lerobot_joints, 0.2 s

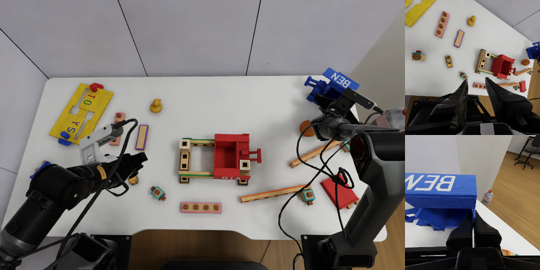R joints 0 119 -55 64 -42 -31, 457 -438 75, 62 -60 -51, -70 -72 0, 3. L joints -28 52 -46 0 60 -51, 194 208 242, 40 -23 -89, 32 -87 37, 38. Camera 12 8 854, 40 3 -92, 0 -100 -4
{"right_j1.pos": -0.2, "right_j2.pos": 119.1, "right_j3.pos": -55.3, "right_j4.pos": 64.3, "right_j5.pos": -41.9, "right_j6.pos": -30.8, "right_grip.pos": 3, "left_j1.pos": -28.0, "left_j2.pos": 52.2, "left_j3.pos": -46.4, "left_j4.pos": -0.3, "left_j5.pos": 60.3, "left_j6.pos": -50.6, "left_grip.pos": 38}

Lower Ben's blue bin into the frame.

{"right_j1.pos": -3.1, "right_j2.pos": 112.3, "right_j3.pos": -55.4, "right_j4.pos": 68.4, "right_j5.pos": -31.9, "right_j6.pos": -32.2, "right_grip.pos": 0, "left_j1.pos": -28.0, "left_j2.pos": 52.2, "left_j3.pos": -46.4, "left_j4.pos": -0.3, "left_j5.pos": 60.3, "left_j6.pos": -50.6, "left_grip.pos": 38}
